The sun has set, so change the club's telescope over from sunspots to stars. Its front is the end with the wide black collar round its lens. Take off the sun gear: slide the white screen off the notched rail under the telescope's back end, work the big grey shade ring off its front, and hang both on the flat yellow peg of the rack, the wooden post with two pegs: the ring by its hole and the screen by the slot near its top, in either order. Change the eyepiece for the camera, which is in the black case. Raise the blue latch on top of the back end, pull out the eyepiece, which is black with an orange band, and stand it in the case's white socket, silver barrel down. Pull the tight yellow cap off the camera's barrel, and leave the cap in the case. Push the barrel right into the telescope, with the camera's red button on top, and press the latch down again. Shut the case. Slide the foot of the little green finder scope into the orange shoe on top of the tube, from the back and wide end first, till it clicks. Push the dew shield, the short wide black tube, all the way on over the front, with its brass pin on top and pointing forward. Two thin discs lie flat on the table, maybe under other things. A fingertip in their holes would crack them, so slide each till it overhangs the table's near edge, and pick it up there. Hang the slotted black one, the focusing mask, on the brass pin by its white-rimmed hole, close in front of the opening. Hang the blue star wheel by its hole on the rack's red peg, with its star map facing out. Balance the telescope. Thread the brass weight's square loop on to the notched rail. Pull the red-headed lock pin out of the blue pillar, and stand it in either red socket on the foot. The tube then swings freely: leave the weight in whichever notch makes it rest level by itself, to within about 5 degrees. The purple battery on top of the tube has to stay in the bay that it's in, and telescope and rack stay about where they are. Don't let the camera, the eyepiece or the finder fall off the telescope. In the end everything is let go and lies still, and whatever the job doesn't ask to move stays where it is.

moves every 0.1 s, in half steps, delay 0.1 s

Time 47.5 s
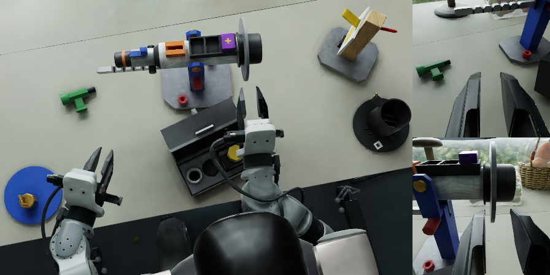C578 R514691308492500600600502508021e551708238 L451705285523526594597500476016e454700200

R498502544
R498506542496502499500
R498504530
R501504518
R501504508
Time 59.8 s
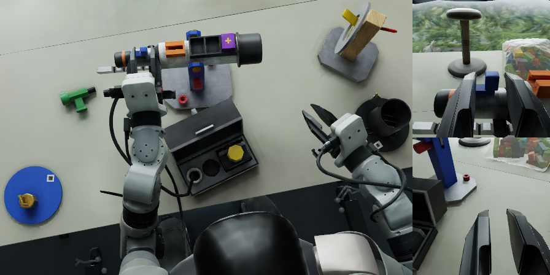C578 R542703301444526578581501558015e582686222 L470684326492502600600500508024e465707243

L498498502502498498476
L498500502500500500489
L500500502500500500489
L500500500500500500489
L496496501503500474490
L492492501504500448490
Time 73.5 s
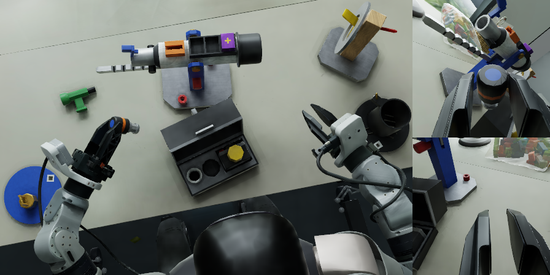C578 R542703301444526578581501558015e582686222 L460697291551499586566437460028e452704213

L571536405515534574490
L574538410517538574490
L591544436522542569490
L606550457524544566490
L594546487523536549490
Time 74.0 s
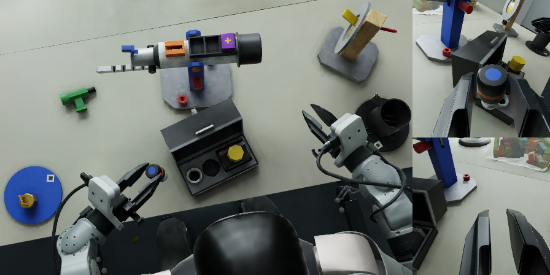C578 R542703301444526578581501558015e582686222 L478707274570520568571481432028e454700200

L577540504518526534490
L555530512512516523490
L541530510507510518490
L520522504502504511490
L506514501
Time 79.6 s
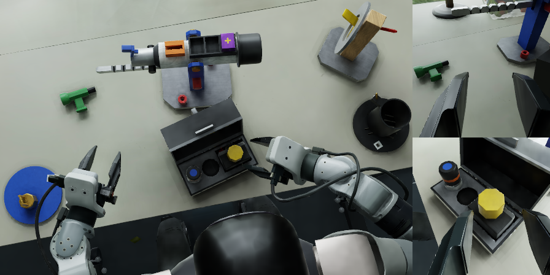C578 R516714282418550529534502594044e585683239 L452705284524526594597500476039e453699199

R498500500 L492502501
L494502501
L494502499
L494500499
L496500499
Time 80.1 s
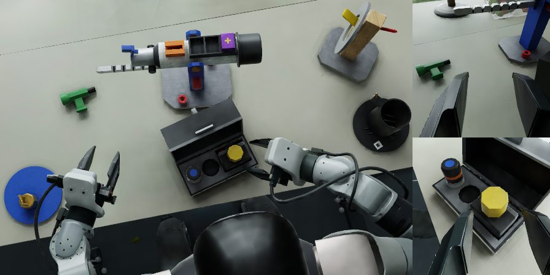C578 R515714282418550528534502594044e586683239 L451705284523527594597500476039e453699199

hold
hold
hold
R489508504
R480512507
R479518506
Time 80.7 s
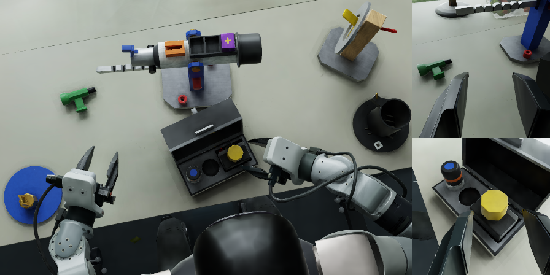C578 R514714283418549528534502594044e585683240 L451705284522527594597500477039e453699199

R489518502
R491514502500502498500
R489512504
R487510506
R489512506
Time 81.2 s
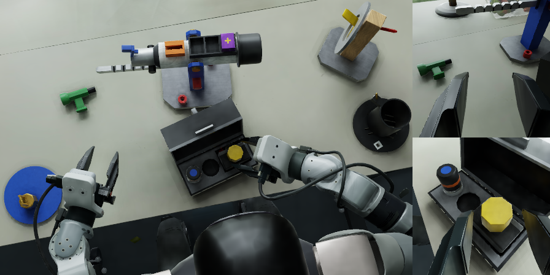C578 R510716284418549529534502594044e583687243 L451705284522527594597500477039e453699199

R491512504
R491510502
R493508503
R496504501
hold
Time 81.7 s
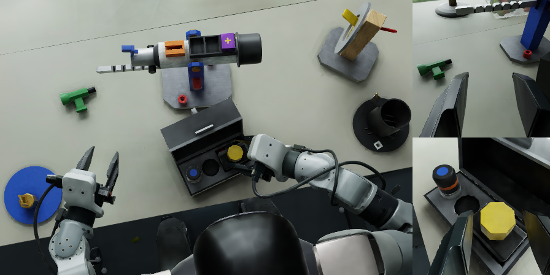C578 R508718284418550529534502594044e581689244 L451705284522527594597500477039e453699199

R500502500500502498460
R500500500500502500460
R498500500500500500471
R498498500502500500472
R500500500502500500472
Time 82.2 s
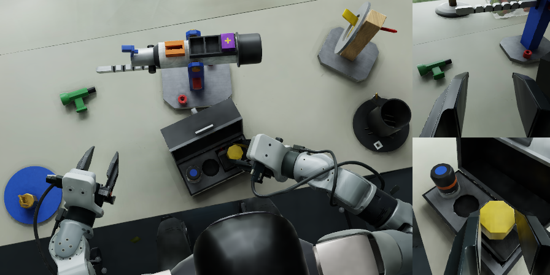C578 R508718284419550529535502594029e581689244 L451705284522527594597500477039e453699199

R498500500500500500472
Re503494507
hold
hold
hold
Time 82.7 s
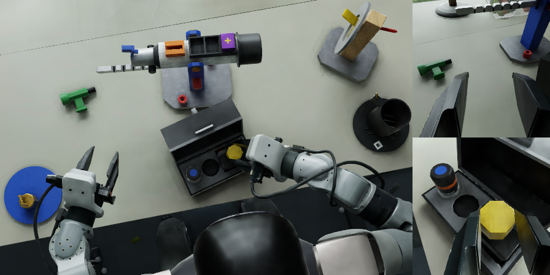C578 R508718284419550530535502594029e581689245 L451705284522527594597500477039e453699199

hold
R502482500 L506496501504506503500
R502466502 L510490502507510505500
R500450502502498502490 L516484501512516510506
R498442502502496502490 L522482500514520513506
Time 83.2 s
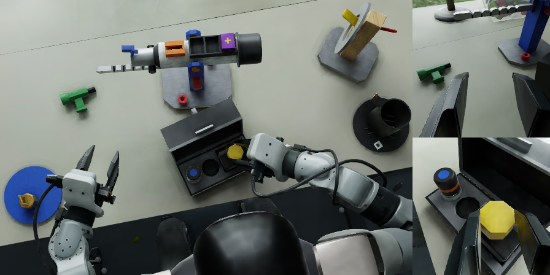C578 R508714284418550529535503594029e582687247 L452703285526524594596503473042e453699199

R489416492502478513490 L530474502517526515509
R481392484500460522490 L536470501521530518506
R460378495515454527490 L538468501525532521508
R445376510531458530490 L540468501527532521506
R421404522541470532490 L543468500528534524507
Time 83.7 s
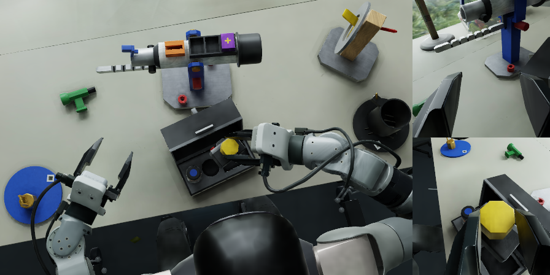C578 R502691284407535510509496599029e580684256 L459696285543512590587522455054e451699201

R403432529541478530490 L543466500530534526505
R406460533538488523490 L541468499530530526500
R419476532533494518490 L537472499528528524500
R440486527524498513490 L531480498523522519500
R453486524521500510490 L525484498517518515500
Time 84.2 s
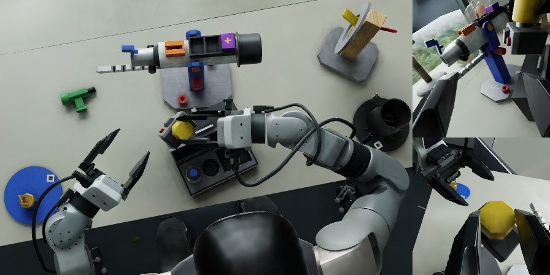C578 R482680288401513503499472596029e567688268 L467688285561502579570547446058e450700205

R474490518513502505490 L516494499508510510500
R490494512509502504490 L508500499503506505500
R499494508506502501490 L504504501
R499492506
R499492504
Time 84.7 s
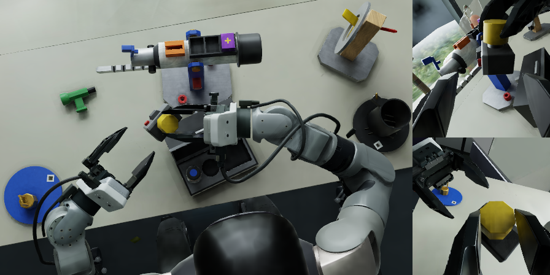C578 R479680290401511504500468595029e563689270 L469687285564501577566552445058e449701207

R499492504
R499494504
R499496504
R499496504
hold
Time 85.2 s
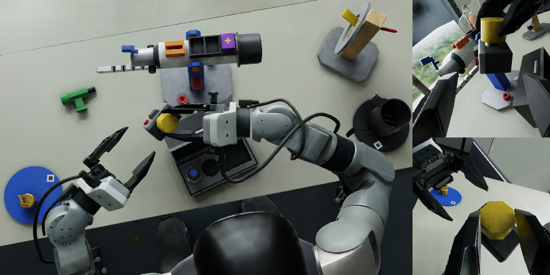C578 R479680290401511504500466594029e563689271 L469688285564501577565552444058e449701208

hold
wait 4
L508500510500500498500
L517500519499500496500
L518500524
L514502515
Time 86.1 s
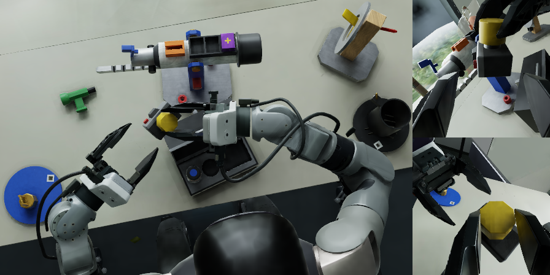C578 R479679291401511504500466594029e563689271 L471688288565501576565551444058e449701209

L512500510
L512500510499500496500
L514498513
L512498512
L510500512
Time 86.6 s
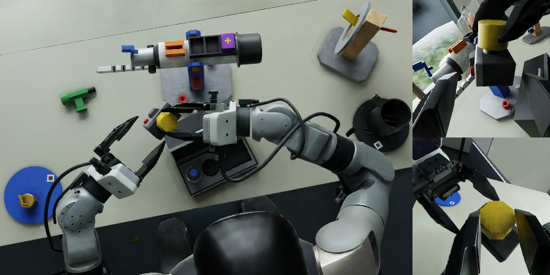C578 R479679291401511504500466594029e563689271 L473688291565501576566549443058e448702212

L508498510498498498500
L509498508
L507498505
L504498503
L502498500502500498460
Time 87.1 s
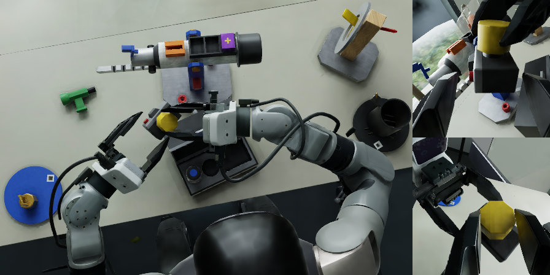C578 R479679291401511504500466594029e563689271 L475688292564501576567548443058e448702213

L500496500502500498460
L500496500502500498460
L502498500500500498461
L502498500500500498461
L500498500500500498461
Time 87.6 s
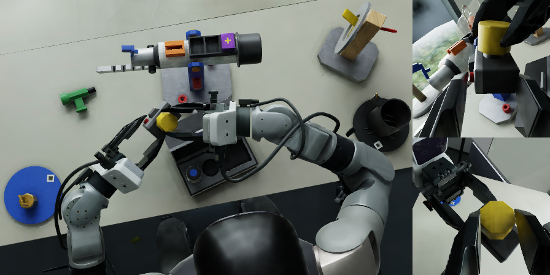C578 R479679291401511504500466594029e563689271 L475688292564500577567548443040e449703213

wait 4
R507488495 L498506502
R512474490 L495514505
R510476492 L493514505
R510472492 L486522510
R510468492 L484528511493494503490
R510478492 L491518504
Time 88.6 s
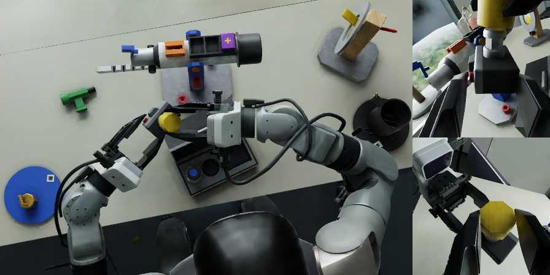C578 R481674289401511505501465594029e564687272 L474690293564499577568547444040e449703214

R507488493 L498512502
R507492495 L497510504
R507490495 L497510504
R507488495 L495512503
R507488493 L495512503
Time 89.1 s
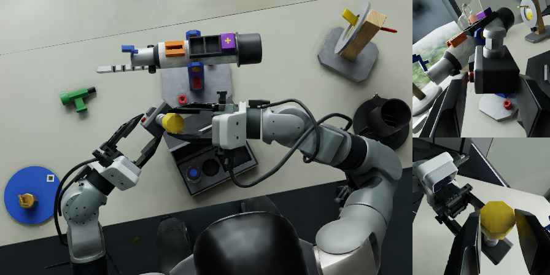C578 R482671288401511505501465594029e565686272 L473692294564499577567548444040e450704214

R507488493 L495512503
R505494497 L498508502
L500506500
hold
hold
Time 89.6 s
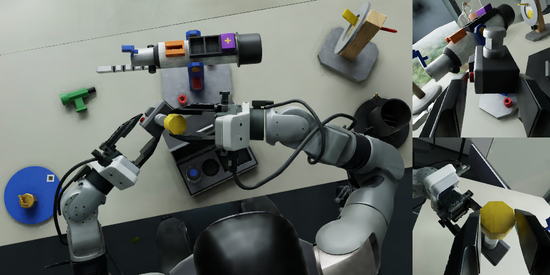C578 R483669287401511504500465594029e565684273 L473693294564499577567548444040e450704214

hold
hold
hold
hold
hold
hold
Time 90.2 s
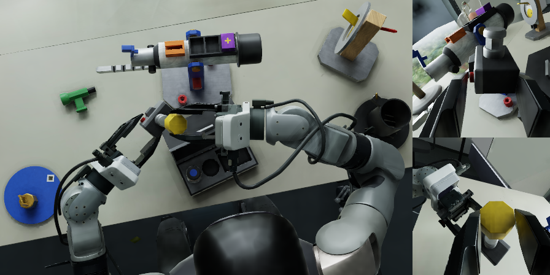C578 R483669287401511504500466594029e566685272 L473693294564500577567549444040e450704214

R509516498496502497490 L491498504503494505490
R515530497491504494490 L484496509506488511490
R526548493487506492490 L473494515512478521490
R532558490486506489490 L464490518517472528490
R545580486480510486490 L453486524521462541490
R552592481477512483490 L444484528523456549490
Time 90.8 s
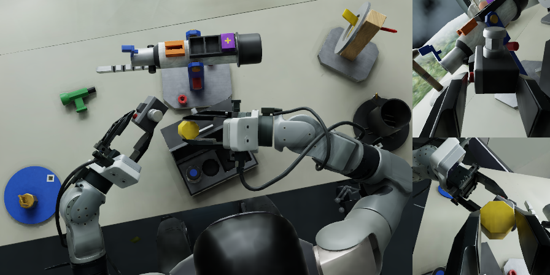C578 R490682286402520508503478598029e572687265 L467693297551503586566563458040e450704214

R556600482475518481490 L437484531524454555490
R556598482475520479490 L435484533522454557490
R556600486480526478490 L436484537521456561490
R555604490482530476490 L439482542519456563490
R541592499488528479490 L451490554515458564490
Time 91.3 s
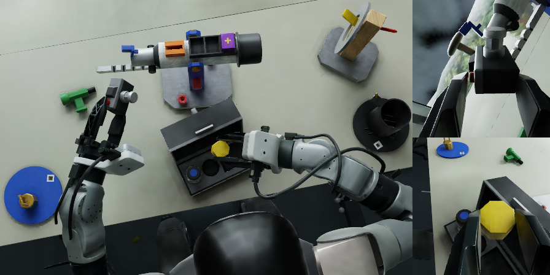C578 R503706283411540520521497598029e580688250 L453690305520504598540591489040e450704217

R529580509491524482490 L458494561512458565490
R520562512492520486490 L478504561506468554490
R517554507492516488490 L494512554502474543490
R508534499495508493490 L504512543502482531490
R503518494 L504508535502486525490
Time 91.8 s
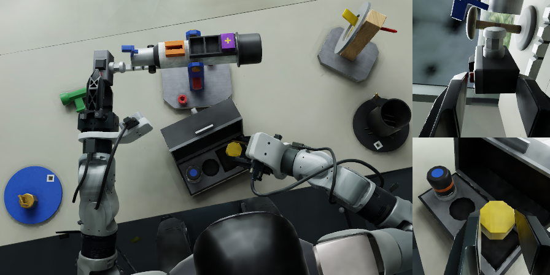C578 R508718286419550530535499594029e581690245 L449690316499502600507600498040e449704226

R498508489 L500500520501492514490
R496504491 L498494510503494507490
R496504491 L498492502
R498502491 L496490501
R497500493 L496488501
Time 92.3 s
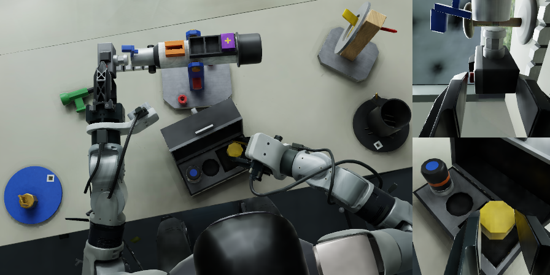C578 R509720286420551531536500593029e580690245 L450692320494503600499600497040e451705229

R497500495 L498490502
R499500496 L498490502
L498492502
L500494500
hold
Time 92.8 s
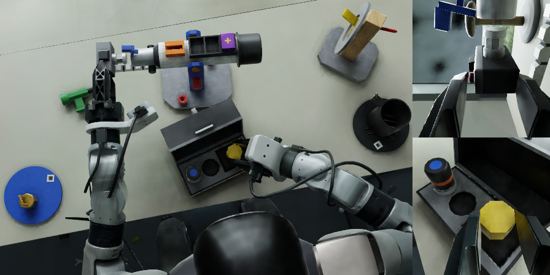C578 R508720285419551530535500594029e580690244 L450691320494501600499600499040e451705230

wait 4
R500506500
R502512502502500502490
R502518502
R502516502501500504490
R500516500
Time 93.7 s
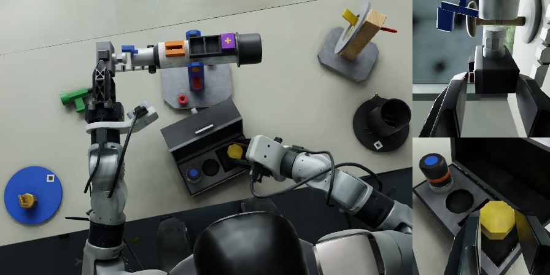C578 R509722286419549532536499593029e580691243 L450690320494501600499600499040e451705230

R500518500
R498518498
R498516498
R498512498
R498506498
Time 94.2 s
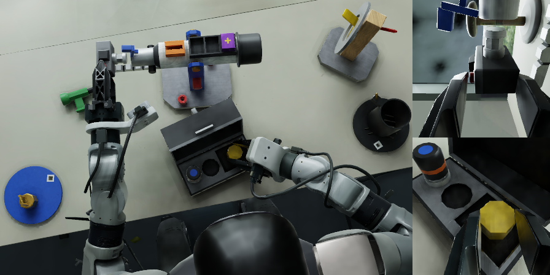C578 R509725286419548532536499593029e580692242 L450690320494501600499600499040e451705230

hold
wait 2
R498502498498500500514
R500502500498500500512
R500502500498500500510
hold
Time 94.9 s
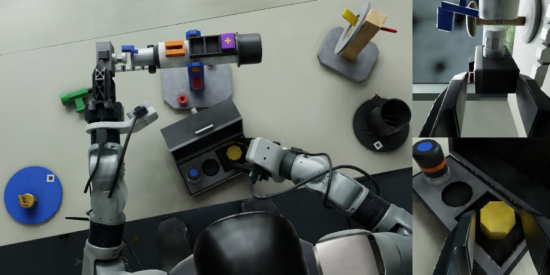C578 R509725286419549531536499593039e579692242 L450690320494501600499600499040e451705230

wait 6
L506502501
L512502502
L518502501
L522502502
L522500502
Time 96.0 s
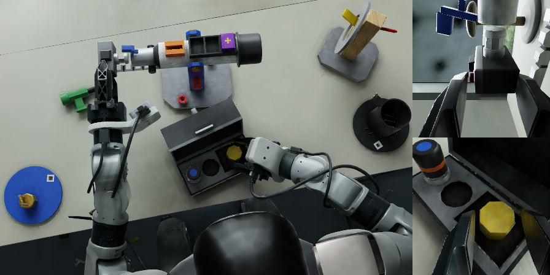C578 R509726286419549531536499593040e579692243 L451691320493501600499600499040e452705230

L522500502
L522500502
L522500502
L524500502
L524500502
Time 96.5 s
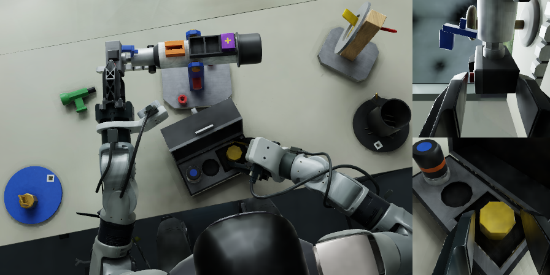C578 R509726286419549531536499593040e579692243 L455691320493501600499600499040e454706231

L524500502
L524500502
L518500501
L512500502
L508500501
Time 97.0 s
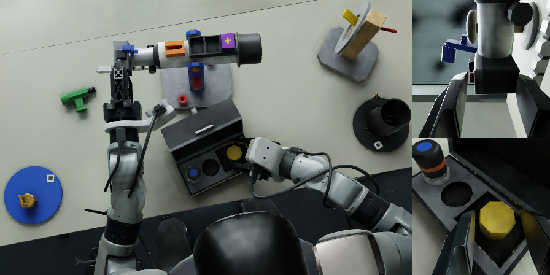C578 R509726286419549531536499593040e579692243 L457691320493501600499600499040e455707232

L508500501
L508500501
L508500501
L506500501
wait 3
L502500500500502500514
L502500500500500500512
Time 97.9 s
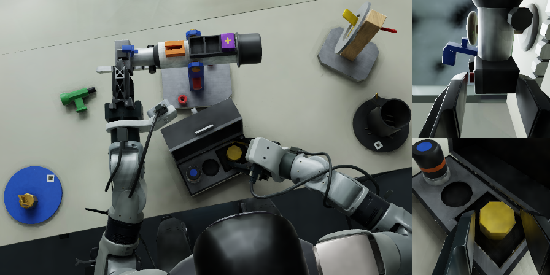C578 R509726286419549531536499593040e579692242 L458691320493501600499600499041e455707232

L500500500500500500510
hold
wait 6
R524486490 L500500488
R548472483 L500500478
R554458482 L501498462
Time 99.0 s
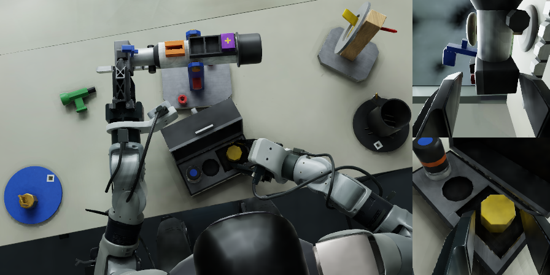C578 R513725283420551531536501593040e581689241 L458691319494501600498600499050e455707229

R545450490505498505500 L503496454
R526456503504492501485 L502490447500500500496
R512462514504488499485 L502486447
R507468520501486496482 L496476467500500500486
R511474518497486493489 L490468488500498500488
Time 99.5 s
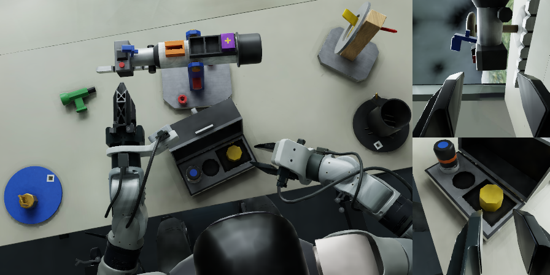C578 R519717283418551526529499596021e587679240 L459690308494502600498600498042e454707222

R516472523496484489487 L485462503496498499483
R516470523496484489492 L483462505494498499488
R520464526494484487500 L483468503492498499482
R522460526494484487500 L485476503492498499487
R522464526494486489494 L486476512493498497487
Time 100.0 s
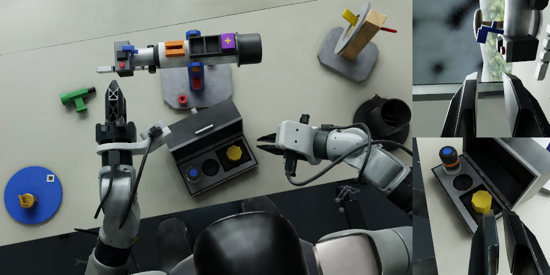C578 R522709288420558512514499599006e587674248 L456681309493505600497600495015e451705227

R518470522494490491494 L484472519493498497492
R514484515495496493500 L486486530491496496500
R511498506 L487504536487496495500
R507502503 L489516535487496495500
R507498505 L495518529489498496500
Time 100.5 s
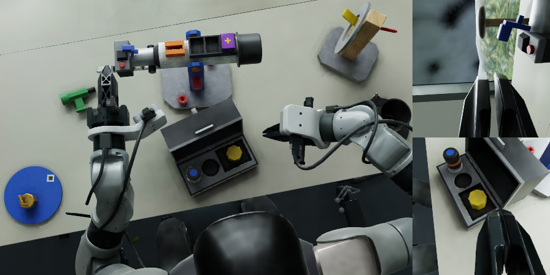C578 R523705290421562506509502600000e587671252 L454677315492509599498600491004e449702236

R507498507 L496514522493498497500
R505498507 L497510518494500497496
R503498507 L497510518494500497500
R501498504 L496508520494500497500
R501498504 L498506520494500497500
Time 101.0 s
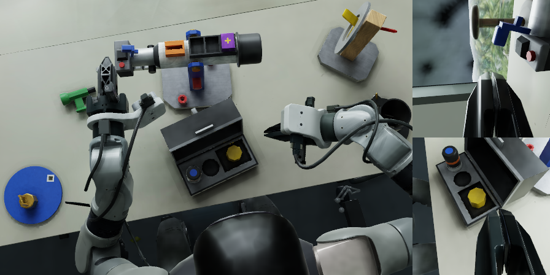C578 R524706291422562506510502600000e587671252 L454678319492512599499599488000e449701239

L499506518494500497500
L500506512
L499506506
L500504502
hold
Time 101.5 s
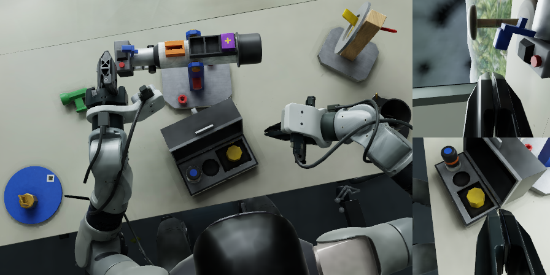C578 R524705291422562507510502599000e587671252 L454679321492514599500599486000e449700242

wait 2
L508506514
L515508527
L528506524
L534502512
L540500503
L540504501
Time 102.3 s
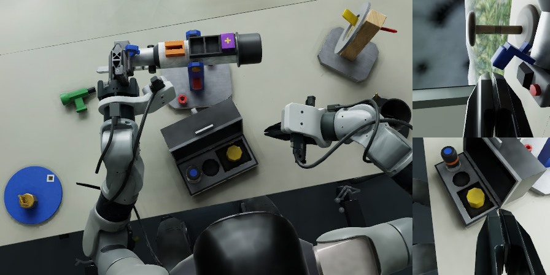C578 R524705291422562507510501600000e587671253 L460680325493516599502599485000e453701246

L526500501
L522496500
L522496502
L524496502
L518498501
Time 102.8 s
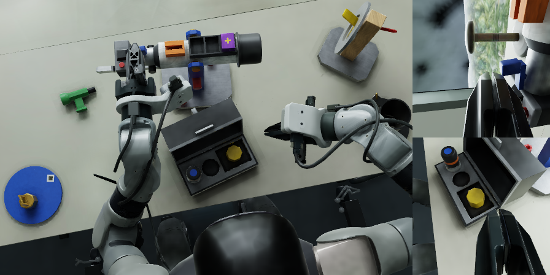C578 R524705291422562507510501600000e587671253 L466680325493515599501599485000e456701248

L512498500
L506498501
L502498500
L500504500
L500510500
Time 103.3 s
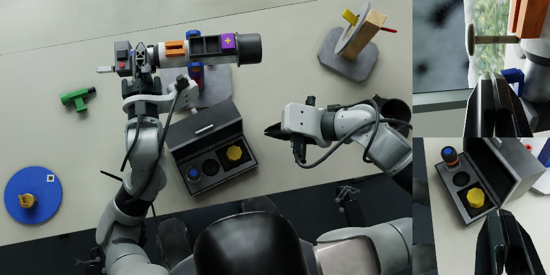C578 R524705291422562507510501600000e587671253 L467680325493515599501599485000e457701248

L500516500
L500512500
L502508500
L502506500
L502506500
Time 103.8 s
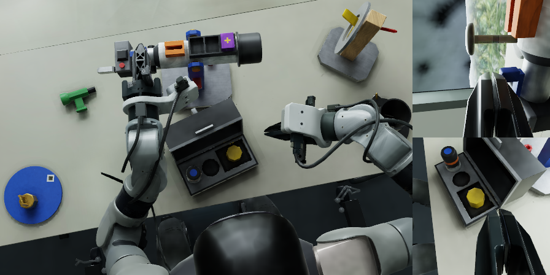C578 R524705291422562507510501600000e587671253 L467681325492514599501599486000e458702247

L502506500
L502506500
L502506500
L502506500
L502506500
L500506500
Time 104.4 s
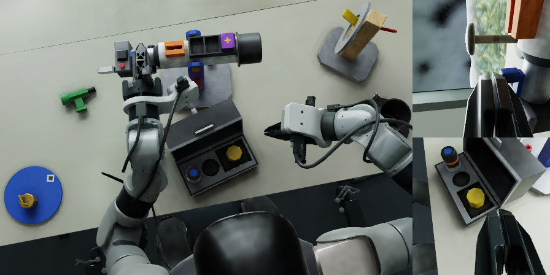C578 R524705291422562507510501600000e587671253 L467681325492514599501599486000e458702247

L500506500
L500506500
L500504500
L501486474
L503468450
R487492504503492496500 L493478428501496486514
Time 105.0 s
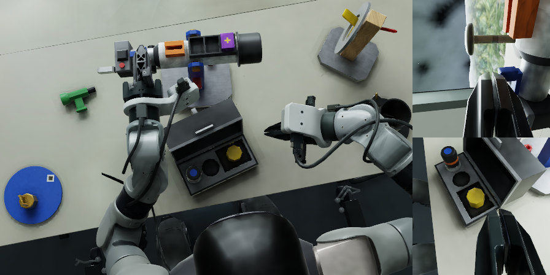C578 R524705291422562507510501600000e586671255 L468682321493519598501598481000e458703245

R472486507505484493500 L480486423507490473506
R454484508505474485500 L468504441509486463506
R446488506504470478500 L460508464512484459500
R424508514500466469500 L451520477511480453507
R407532519495466462500 L449530480510478447505
